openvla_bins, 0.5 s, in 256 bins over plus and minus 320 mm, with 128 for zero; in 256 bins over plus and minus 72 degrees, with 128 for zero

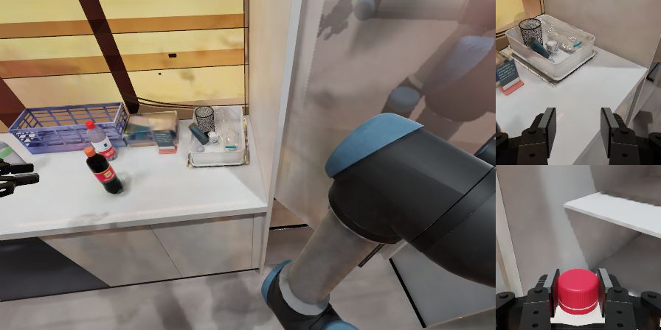R 371 -108 783, -73 -27 63, 65 -56 51, 29. L -489 19 532, 61 -11 79, 71 53 -47, 35. Camera 1094, 0 -66 -75

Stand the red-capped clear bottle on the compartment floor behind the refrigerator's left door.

127 118 139 132 134 138 1 128 128 128 128 128 128 106
